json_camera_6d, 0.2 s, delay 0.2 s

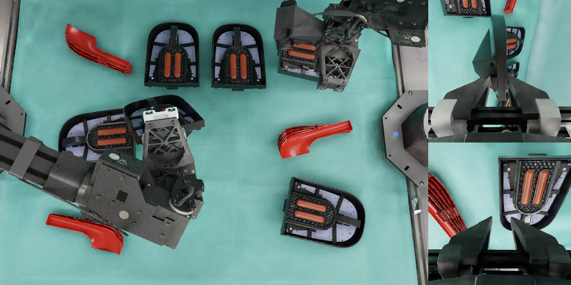R 214 -151 751, -2 21 98, 13 -97 21, 26. L -75 -9 601, -16 -47 87, -8 -87 -48, 21. Camera 791, 1 -23 -97
{"right": {"position": [0.214, -0.151, 0.751], "rotation": [-0.991, -0.133, 0.011, 0.132, -0.969, 0.207], "gripper": 0.026}, "left": {"position": [-0.075, -0.009, 0.601], "rotation": [-0.984, 0.149, -0.097, -0.084, -0.872, -0.483], "gripper": 0.021}}

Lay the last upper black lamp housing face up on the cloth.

{"right": {"position": [0.214, -0.151, 0.751], "rotation": [-0.991, -0.132, 0.012, 0.131, -0.969, 0.207], "gripper": 0.025}, "left": {"position": [-0.085, 0.051, 0.664], "rotation": [-1.000, -0.004, -0.029, 0.026, -0.565, -0.825], "gripper": 0.000}}
